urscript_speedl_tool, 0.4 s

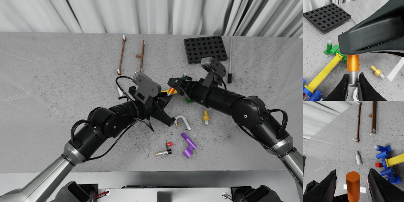R 79 534 269, -63 52 58, 66 75 5, 38. L 47 553 234, 68 49 54, 70 -22 -68, 11. Camera 740, 0 93 37, 100 0 0

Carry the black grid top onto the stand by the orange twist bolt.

speedl(in_tool([-0.001, -0.001, 0.000, -0.01, 0.00, 0.01]), a=5) # right
rq_move(255) # right
speedl(in_tool([0.002, -0.003, -0.001, 0.00, 0.01, -0.01]), a=5) # left
rq_move(255) # left
